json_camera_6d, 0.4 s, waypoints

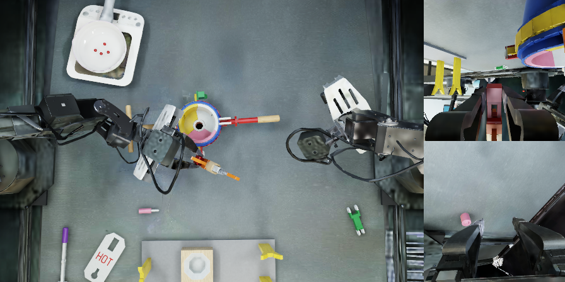R 258 -83 753, -6 -34 94, -55 -77 -32, 45. L -31 38 735, 78 40 48, 42 -90 6, 17. Camera 849, 0 -7 -100
{"right": {"position": [0.258, -0.083, 0.753], "rotation": [-0.834, 0.535, 0.135, -0.548, -0.775, -0.317], "gripper": 0.045}, "left": {"position": [-0.031, 0.038, 0.735], "rotation": [-0.454, -0.159, 0.876, 0.425, -0.904, 0.056], "gripper": 0.017}}

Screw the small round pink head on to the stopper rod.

{"right": {"position": [0.306, -0.082, 0.780], "rotation": [-0.996, -0.089, 0.022, 0.085, -0.987, -0.134], "gripper": 0.045}, "left": {"position": [-0.032, 0.038, 0.735], "rotation": [-0.455, -0.159, 0.876, 0.424, -0.904, 0.056], "gripper": 0.002}}
